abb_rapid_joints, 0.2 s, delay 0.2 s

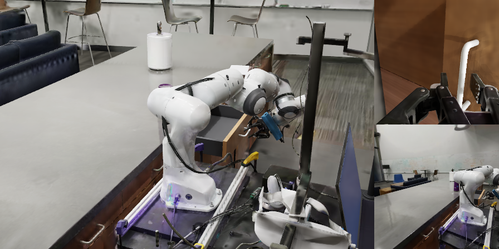R joints -115 82 10 -43 38 98 -36, 718 -67 -16, 1 80 -61, 0 61 80, 36. Camera -1197 -534 865, 85 35 -39, 39 -92 0
MoveAbsJ [-115.4,81.9,10.4,-43.0,38.3,98.4,-36.4], vmax, fine, tool0;
g_MoveTo 35.8;

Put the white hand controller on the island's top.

MoveAbsJ [-117.2,76.2,9.1,-46.6,37.1,95.4,-36.5], vmax, fine, tool0;
g_MoveTo 70.0;
